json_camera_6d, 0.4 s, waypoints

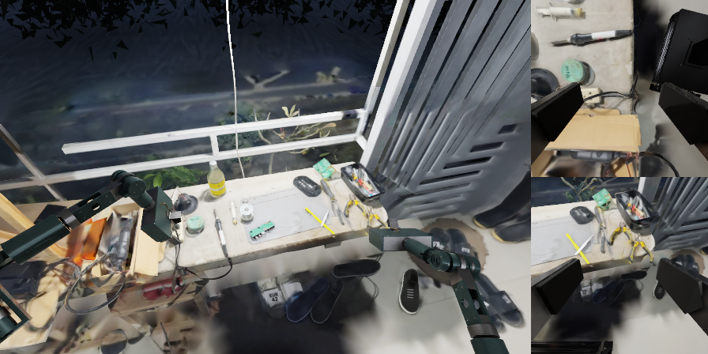R 405 182 880, -2 -6 100, 100 -1 2, 80. L -306 185 869, 26 64 73, 22 70 -69, 80. Base. Camera 935, 0 -70 -71
{"right": {"position": [0.405, 0.182, 0.880], "rotation": [-0.005, -0.998, -0.056, 1.000, -0.006, 0.022], "gripper": 0.080}, "left": {"position": [-0.306, 0.185, 0.869], "rotation": [0.942, -0.334, -0.041, 0.217, 0.695, -0.685], "gripper": 0.080}, "base": [0.000, 0.000, 0.000]}

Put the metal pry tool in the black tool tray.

{"right": {"position": [0.405, 0.182, 0.880], "rotation": [-0.004, -0.998, -0.056, 1.000, -0.005, 0.021], "gripper": 0.080}, "left": {"position": [-0.307, 0.185, 0.869], "rotation": [0.940, -0.338, -0.038, 0.223, 0.697, -0.681], "gripper": 0.080}, "base": [0.019, -0.004, 0.007]}
